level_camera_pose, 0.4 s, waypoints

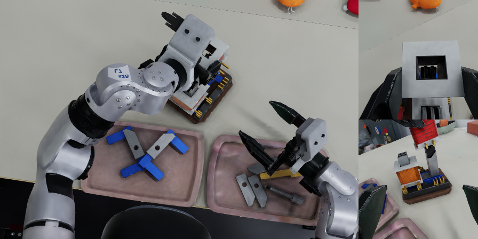R 139 816 205, -72 8 69, 68 25 69, 82. L 41 766 309, 49 65 58, 78 -4 -62, 56. Camera 916, 0 97 25, 100 0 0
R535704301428508569568525569082 L510691327549565558578496438056

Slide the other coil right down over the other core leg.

L511693327549564559579497439015
